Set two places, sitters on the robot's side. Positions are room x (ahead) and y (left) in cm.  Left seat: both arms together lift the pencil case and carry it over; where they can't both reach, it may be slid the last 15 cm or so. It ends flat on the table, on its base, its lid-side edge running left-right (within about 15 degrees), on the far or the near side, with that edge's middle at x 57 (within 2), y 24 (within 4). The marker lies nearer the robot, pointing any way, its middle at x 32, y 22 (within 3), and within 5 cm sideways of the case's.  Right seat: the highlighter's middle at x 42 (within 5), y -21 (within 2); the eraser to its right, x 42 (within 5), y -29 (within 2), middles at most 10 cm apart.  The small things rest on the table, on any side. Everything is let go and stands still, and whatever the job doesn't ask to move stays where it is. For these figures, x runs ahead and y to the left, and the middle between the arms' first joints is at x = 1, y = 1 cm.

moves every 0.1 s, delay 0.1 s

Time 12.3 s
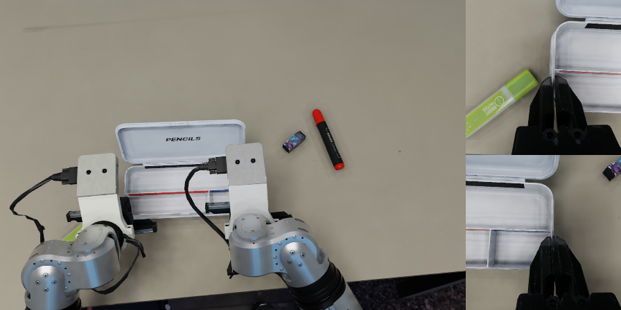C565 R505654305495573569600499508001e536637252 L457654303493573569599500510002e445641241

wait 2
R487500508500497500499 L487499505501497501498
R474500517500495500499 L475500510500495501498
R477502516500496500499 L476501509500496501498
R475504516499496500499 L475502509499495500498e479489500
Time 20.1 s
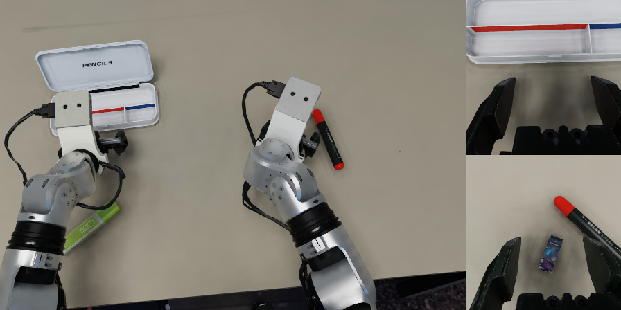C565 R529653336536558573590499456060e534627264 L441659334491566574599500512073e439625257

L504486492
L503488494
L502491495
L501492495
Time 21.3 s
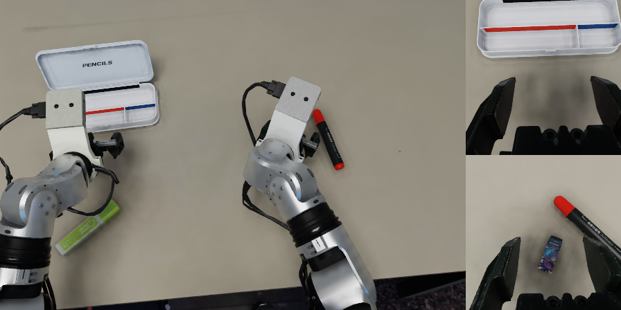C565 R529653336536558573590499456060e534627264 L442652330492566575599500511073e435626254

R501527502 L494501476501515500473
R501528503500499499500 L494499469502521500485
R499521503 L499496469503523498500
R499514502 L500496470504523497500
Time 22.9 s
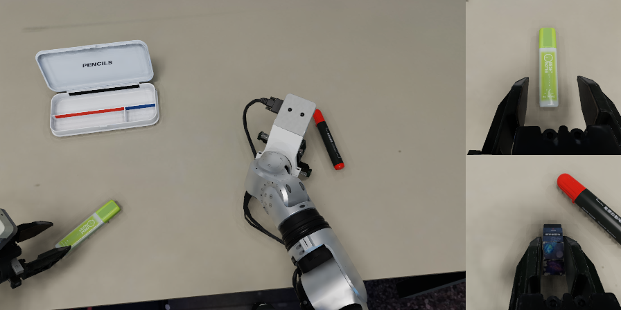C565 R530665337537558573590498456020e532627264 L434653287561556555568498427047e416613220

R500480500 L494501499
R499481500 L494501499
R500484500 L494501499
R501487499 L495501499
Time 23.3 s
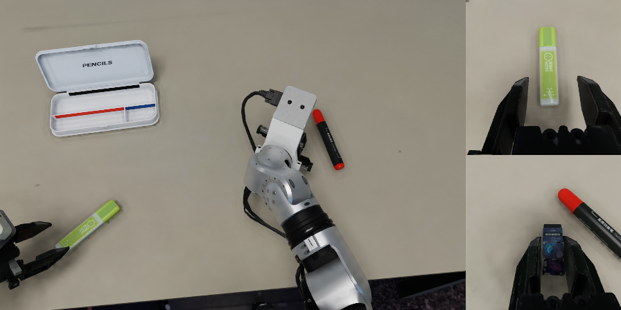C565 R529659337536557574590498457020e533627264 L434652287561557555568498427047e416613220

R501485500 L497501500
R500487500
R500489500
R501490500
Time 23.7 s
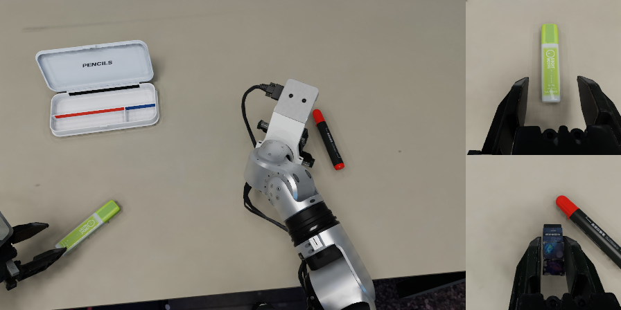C565 R529655337536557573590498457020e534626265 L433653287560557556569499427047e416613220

R501489501
R501489501
R501491500
R502495500
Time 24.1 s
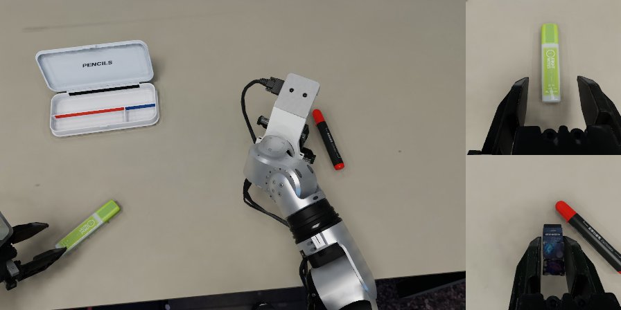C565 R529652337536557573590498457020e534625265 L433653287560557556569499427047e416613220

R501497500
R501499500
hold
hold
hold
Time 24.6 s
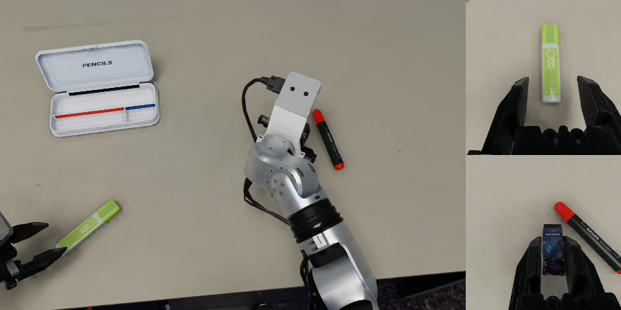C565 R529652337536558573590498457020e534625265 L433653287560557556569499427047e416613220

hold
hold
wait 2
R515500496 L502511501
R529501491 L504522502
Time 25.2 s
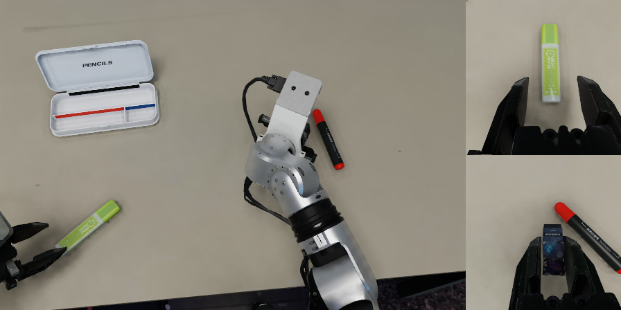C565 R530651337536558573590499457020e536625265 L433653287560557556569499427047e416613220

R532503489 L504526502
R530505488499500501490 L503523500
R532504488 L502518500
R531504489 L502514500
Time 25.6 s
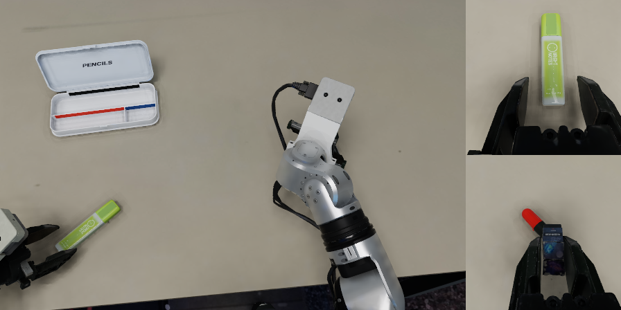C565 R543651334538557573589497455020e544627261 L434660288560557556569499427047e418618222

R531504489500500502490 L502511500
R534506488 L502510499
R533506488500501502490 L502508499
R533506488 L502505500500501499460
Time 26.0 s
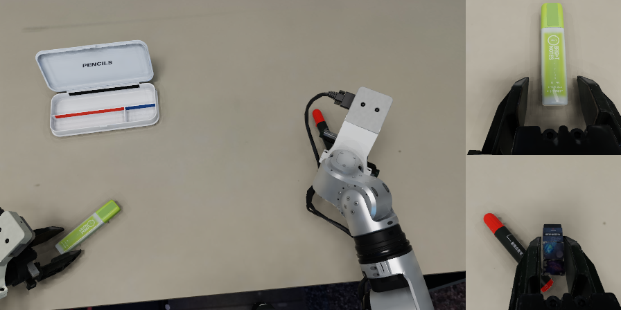C565 R555652330538557572589498455020e552628256 L434664288560557556569499427047e419621223

R535507487500501501490 L502503500500501499460
R535508487 L502502499500500499468
R526515491 L502501499500500500477
R521522493500502502490 L502501499500500499477
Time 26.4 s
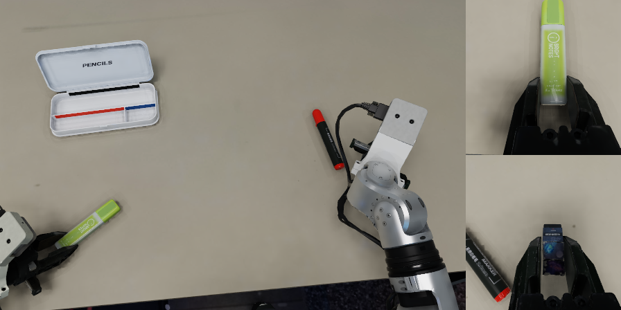C565 R566655327538558572589498455020e558628252 L434665289560557556569499427024e419621223

R517523494 L502501498499500499477
R512520495 L502501498
R507517496 L501501499
R505516495 L501501499
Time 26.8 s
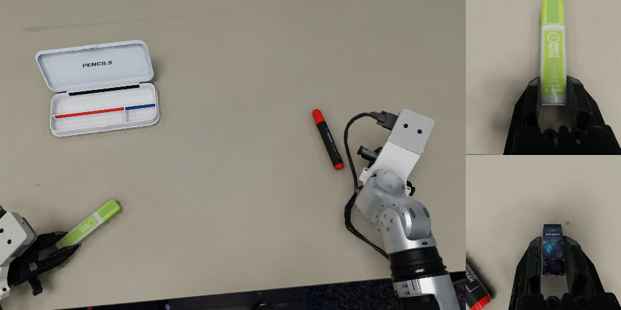C565 R569660326537558573589500454020e559628250 L435665289560557556569500427024e419621223

R505515495 L500490499
R505514495 L500479499
R506512495499501499520 L501465501
R506509495499501499520 L502456505503501499490
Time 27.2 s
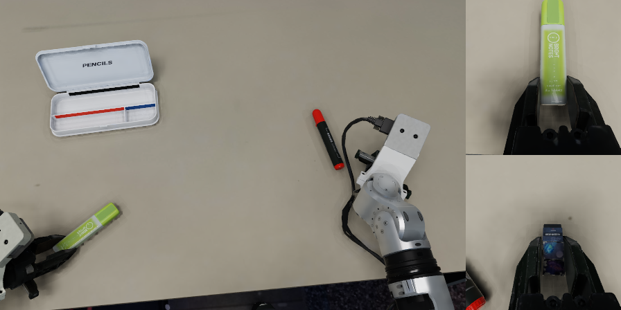C565 R569663326537558573589501454021e558629250 L434662287560559554569497427023e418618222

R505507496498501499516 L503464506503501499490
R504506495 L503478506503500499490
R504506495 L501489504503499499490
R503504497 L500493504
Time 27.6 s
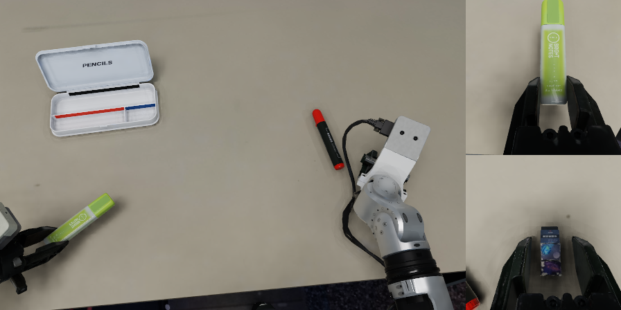C565 R570664326538558572589500454038e558629250 L435653287561558554568497427023e416613221

R502502498 L499493504
R500491499 L500494504
R499482500 L500494504
R497481501 L500495503
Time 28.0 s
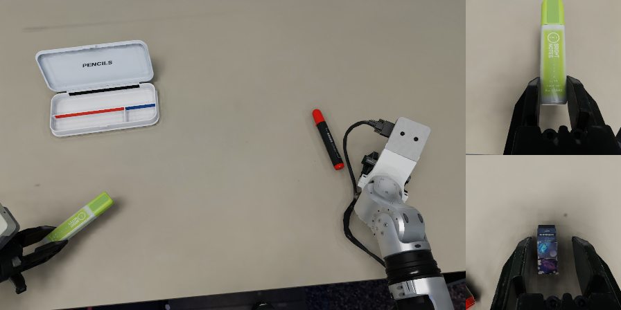C565 R570664325538559571589498454038e558629250 L435652288560558555569497427023e416612220

R496482500 L500496502
R495483498 L500498501
R495484498
R496488497
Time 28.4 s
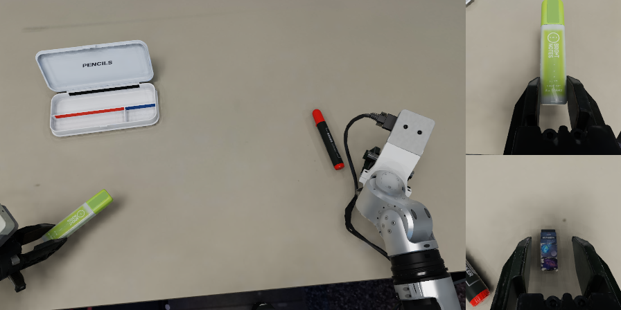C565 R569658325538559572589499454038e559628249 L435651288560557556569499427023e416612220

R497490497
R498490496
R498490496
R498490497
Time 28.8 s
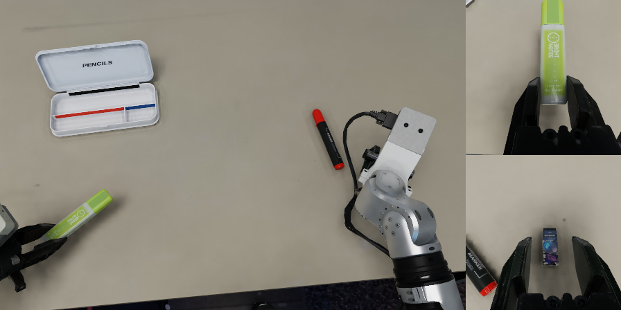C565 R568655324538559572589499454038e560628249 L435651288560557556569499427023e416612220

R499493498
R500496499
R501498499
R501498500
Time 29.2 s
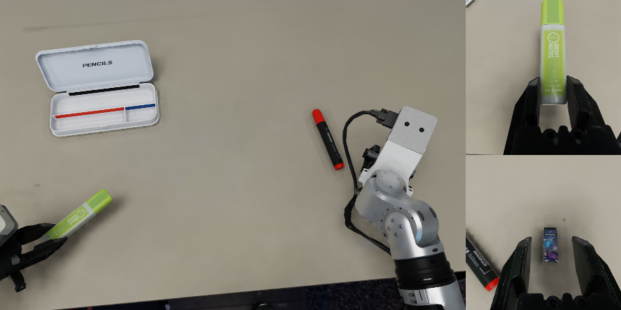C565 R567653323538559572589499454038e560628249 L435651288560557556569499427023e416612220

R501498500
hold
hold
hold
hold
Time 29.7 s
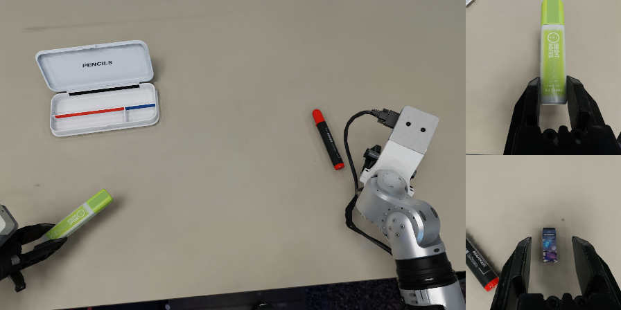C565 R568653323538559572589499454038e561628248 L435651288560557556569499427023e416612220

hold
R493500502501493500500
R486500504501486500500
R481502504500481500500
R478504504499480500500
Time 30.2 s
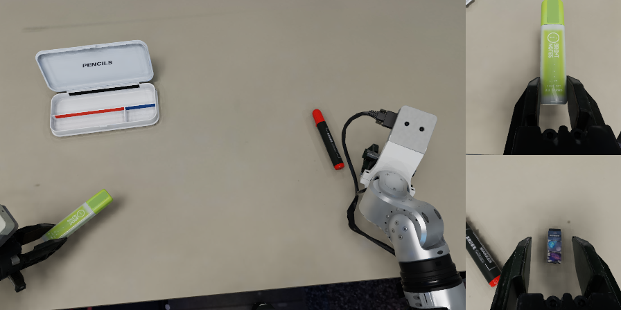C565 R565652324531558576593500462038e562627248 L435651288560557556569499427023e416612220

R479504504499480500500
R480503504499480499500
R480503503500480499500
R480503504500480499500
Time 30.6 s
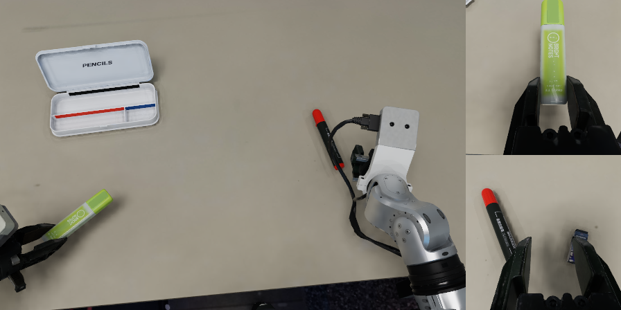C565 R558653325511558580599500486038e564625247 L435651288560557556569499427023e416612220

R481502504500481500500
R485502504500485500500
R489502504500488500500
R494501503501493499500
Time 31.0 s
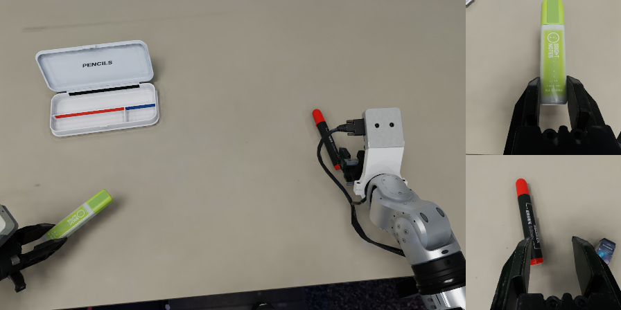C565 R551654326493559581600500508038e566622247 L435651288560557556569499427023e416612220

R496500503501494499500
R495499503501493500500
R494500503500492500500
R494500503500492500500
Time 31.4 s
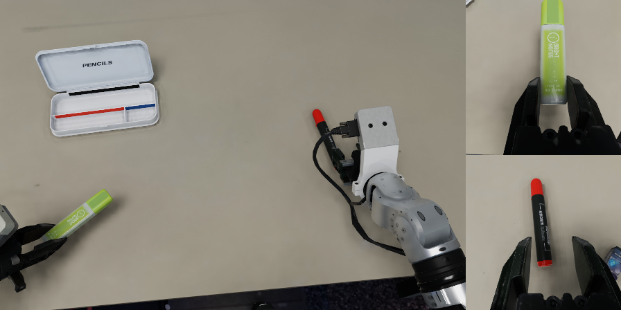C565 R548654326485558580598501518038e566621248 L435651288560557556569499427023e416612220

R496500503500494499500
R499500502501497499500
R501499502
R502498502
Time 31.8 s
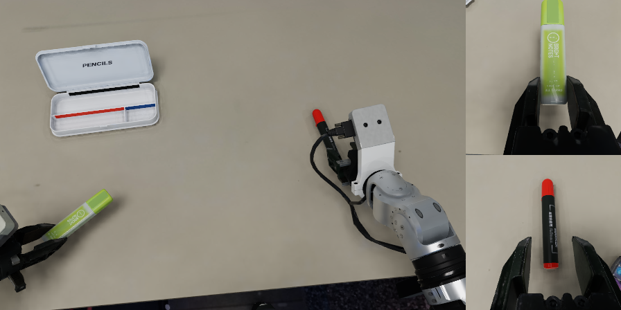C565 R546654326480559579597500524038e566620249 L435651288560557556569499427023e416612220

R502500501
R503500501
R503500501
hold
